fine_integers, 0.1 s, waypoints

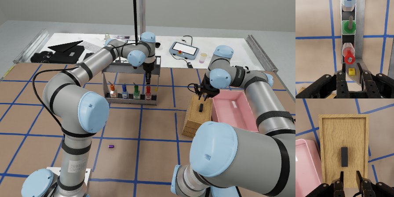R 473 -369 247, -1 1 -100, 28 96 1, 28. L 621 -50 220, -1 -1 -100, 100 -2 -1, 26. Camera -110 -63 949, 63 1 -78, 4 -100 1
47284,-36871,24686,-4362,-31038,-105,2848,62121,-4994,22028,22459,21953,-207,2553

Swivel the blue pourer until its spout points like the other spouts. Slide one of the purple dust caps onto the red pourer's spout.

47125,-36538,25186,-4407,-31102,-24,2832,62119,-4995,22056,22401,21988,44,2566
